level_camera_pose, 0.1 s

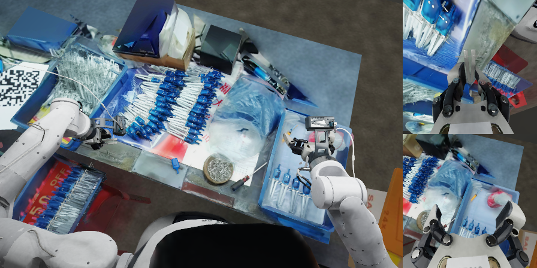R 324 764 276, 1 58 82, 100 0 -2, 126. L -361 926 306, 14 99 3, 13 1 -99, 18. Camera 1001, 0 94 34, 100 0 0
R581691319501558582600500498126 L410732327514599503513501401018

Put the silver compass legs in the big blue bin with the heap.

L402724330512599505516503401000
